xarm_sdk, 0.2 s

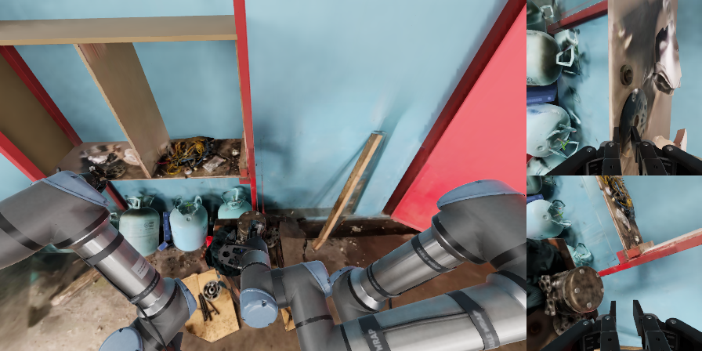R 324 -3 284, 89 8 -45, 44 -36 82, 24. L 665 702 194, 79 0 -61, 61 1 79, 18. Camera -63 -44 917, 70 0 -71, -2 -100 -2
right.set_servo_cartesian([324.4, -3.2, 283.5, 118.6, -21.0, 84.0])
right.set_gripper_position(232)
left.set_servo_cartesian([664.7, 701.5, 194.4, 127.5, 0.4, 90.3])
left.set_gripper_position(171)

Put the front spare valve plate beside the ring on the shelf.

right.set_servo_cartesian([324.4, -3.3, 283.3, 118.6, -20.9, 84.0])
right.set_gripper_position(237)
left.set_servo_cartesian([634.1, 700.0, 202.3, 130.3, -0.1, 90.2])
left.set_gripper_position(173)
